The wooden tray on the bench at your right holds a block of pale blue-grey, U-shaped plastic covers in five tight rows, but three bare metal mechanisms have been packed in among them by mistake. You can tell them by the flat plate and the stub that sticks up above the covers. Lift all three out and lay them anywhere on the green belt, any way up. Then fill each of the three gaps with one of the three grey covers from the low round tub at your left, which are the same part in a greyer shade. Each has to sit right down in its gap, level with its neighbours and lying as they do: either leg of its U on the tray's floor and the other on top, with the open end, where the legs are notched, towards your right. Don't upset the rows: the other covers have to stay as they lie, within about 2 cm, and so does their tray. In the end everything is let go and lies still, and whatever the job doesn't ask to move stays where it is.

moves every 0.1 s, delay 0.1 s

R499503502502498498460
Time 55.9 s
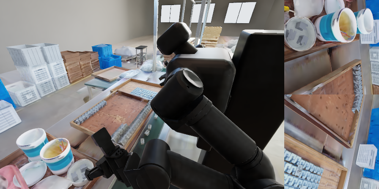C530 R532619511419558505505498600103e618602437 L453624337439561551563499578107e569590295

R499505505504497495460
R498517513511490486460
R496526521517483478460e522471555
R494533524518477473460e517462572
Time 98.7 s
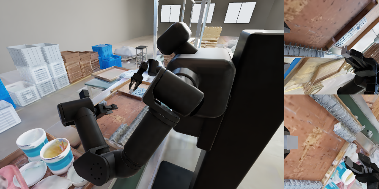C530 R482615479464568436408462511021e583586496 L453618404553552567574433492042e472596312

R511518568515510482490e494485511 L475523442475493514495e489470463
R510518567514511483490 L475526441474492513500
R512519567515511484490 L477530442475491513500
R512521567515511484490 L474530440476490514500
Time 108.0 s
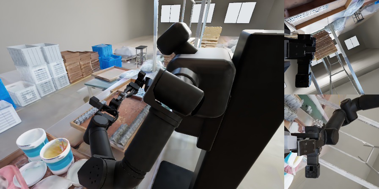C530 R472607441458500409418457538020e576608474 L466607438533495594538409482044e478600308

hold
hold
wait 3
R501500503 L498500497
R503500506 L497500494
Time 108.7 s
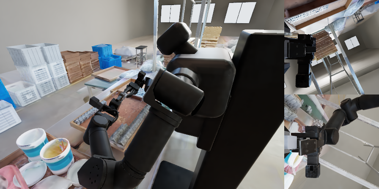C530 R473607442458500409418457538021e577608475 L466607437533495594538409482045e478599307

R506500516501500498490 L494500487
R508500524503500497490 L493500482
R510500539511501491490 L491499473
R512501550517502485490 L492497466
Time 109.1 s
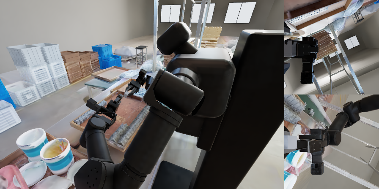C530 R477608454459514410414463534020e580601482 L463607428533495594538409481045e479595300

R515500558521502483490 L491496457
R516503561522502481490 L491495452
R515507563523504481490e506465528 L492498464
R514509563523505482490e503468523 L495499478e506493487
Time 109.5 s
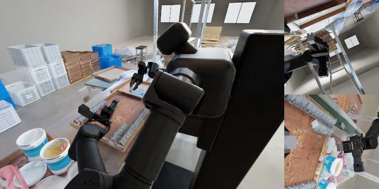C530 R484611479465553423406480528020e584586496 L460605412533495594538409482045e480589290

R515513562523506483490 L499499490e505500495
R515518565524507483490 L498500497
R516524564523507483490
R515527564523508483490
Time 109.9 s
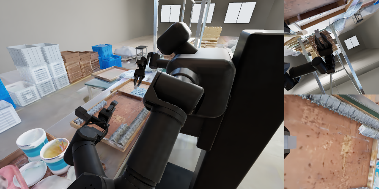C530 R490619502475580446406492532020e584577502 L459605410533495594538409482045e481588288

R516532563523509484490
R516534562523509485490
R515538561523509486490
R514539558523509488490
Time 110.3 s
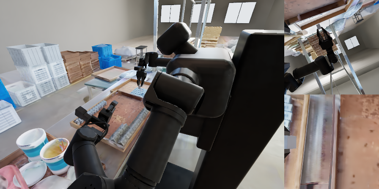C530 R497636531493599486410500544021e580574504 L459605410533495594538409482045e481588288

R511531541516507492490
R507522526510505494490
R503511514505503497490
R500503504
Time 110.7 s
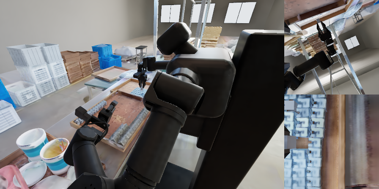C530 R500644540500600499413500549021e577576503 L459605410533495594538409482045e481588288

R500499502
hold
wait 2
R500503501
R500507501
